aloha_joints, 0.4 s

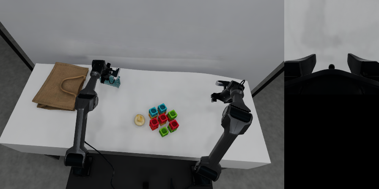R joints -27 126 -91 6 51 -23, 435 -464 134, 17 -2 -99, 5 100 -1, 69. L joints -2 156 -142 -2 61 103, 594 275 90, 32 -6 -95, 92 -22 32, 29. Camera -121 2 1101, 50 2 -86, 7 -100 2
[-0.029, 2.731, -2.478, -0.037, 1.073, 1.792, 0.29, -0.468, 2.195, -1.597, 0.099, 0.889, -0.395, 0.69]

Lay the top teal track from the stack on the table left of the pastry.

[-0.026, 2.736, -2.482, -0.044, 1.081, 1.796, 0.27, -0.501, 2.236, -1.674, 0.113, 0.926, -0.434, 0.70]
